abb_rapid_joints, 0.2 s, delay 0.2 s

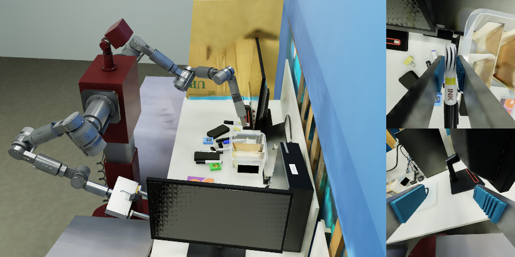R joints 32 -100 84 123 -24 3 -148, 227 -385 163, 93 0 -36, -12 -94 -32, 74. L joints -142 -88 135 -67 -26 92 -50, 580 265 155, 29 -1 -96, 17 -98 6, 17. Camera 503 -1498 1314, -9 82 -56, 99 10 0
T_ROB_R: MoveAbsJ [32.4,-99.8,83.9,123.0,-24.0,2.8,-147.8], vmax, fine, tool0;
T_ROB_R: g_MoveTo 74.0;
T_ROB_L: MoveAbsJ [-142.0,-88.1,134.5,-66.6,-25.6,91.7,-49.6], vmax, fine, tool0;
T_ROB_L: g_MoveTo 16.9;

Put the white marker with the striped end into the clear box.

T_ROB_L: MoveAbsJ [-146.5,-102.6,144.7,-46.6,-20.4,73.7,-52.9], vmax, fine, tool0;
T_ROB_L: g_MoveTo 0.0;
